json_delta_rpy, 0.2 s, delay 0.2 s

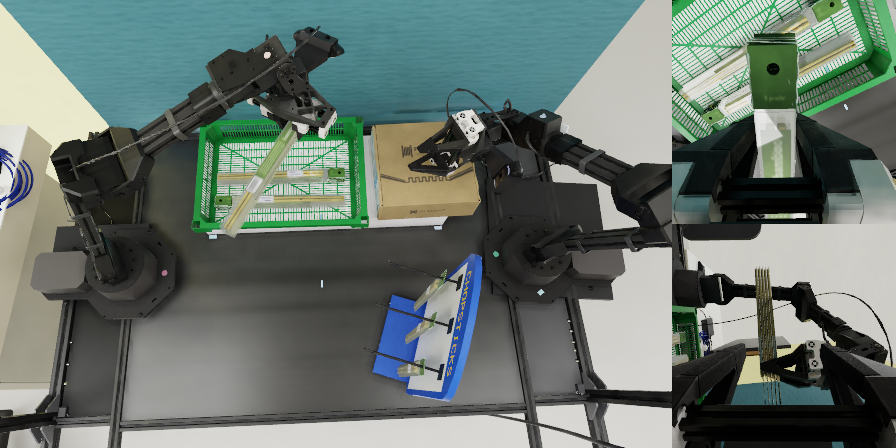R 119 -165 301, -41 90 13, 6 -12 99, 56. L 191 59 293, -1 0 -100, -51 -86 0, 21. Camera -251 1 1032, 33 -1 -95, -4 -100 0

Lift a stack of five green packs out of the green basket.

{"left": {"position": {"x": -1.8, "y": 11.6, "z": 0.0}, "rotation": {"roll": -0.1, "pitch": 0.0, "yaw": 8.1}, "grip": 0.00}}
